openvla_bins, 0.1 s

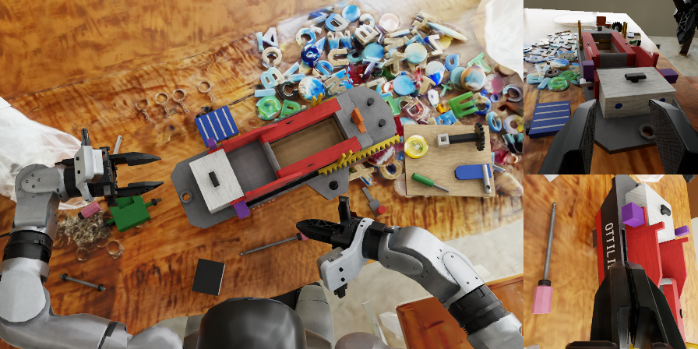R 65 83 723, -83 -14 54, -22 -80 -55, 0. L -169 -5 728, 98 -13 17, 18 94 -28, 36. Camera 846, 0 -23 -97

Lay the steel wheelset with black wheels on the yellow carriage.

128 128 128 128 128 128 0 125 130 128 132 132 122 112
